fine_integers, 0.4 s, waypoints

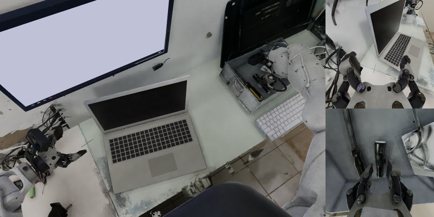R 438 -678 26, 18 -8 -98, 0 -100 8, 39. L 551 150 183, 33 -92 -22, -94 -33 0, 109. Camera 189 12 914, 38 -22 -90, -50 -86 0
43827,-67822,2623,30466,185,2715,3922,55052,15047,18345,16484,-11638,13126,10941

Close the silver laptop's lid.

43721,-67952,2607,30451,172,2662,3974,55842,13553,17784,15907,-12169,12605,10824
